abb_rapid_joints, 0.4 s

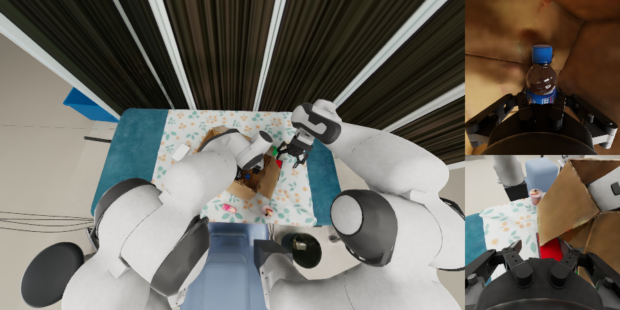R joints -18 34 10 -97 7 93 152, 504 -286 113, -57 31 -76, 47 88 0, 85. L joints -28 35 -7 -106 15 114 12, 449 -14 36, -27 38 -89, -93 12 34, 53. Camera 249 -12 842, 36 1 -93, 5 -100 1
T_ROB_R: MoveAbsJ [-18.4,34.3,10.1,-97.1,7.1,92.7,152.0], vmax, fine, tool0;
T_ROB_R: g_MoveTo 84.8;
T_ROB_L: MoveAbsJ [-27.7,35.2,-7.5,-106.3,14.6,113.8,12.1], vmax, fine, tool0;
T_ROB_L: g_MoveTo 52.7;

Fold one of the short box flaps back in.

T_ROB_R: g_MoveTo 85.0;
T_ROB_L: MoveAbsJ [-27.3,31.8,-8.1,-106.3,14.1,110.4,12.7], vmax, fine, tool0;
T_ROB_L: g_MoveTo 12.8;
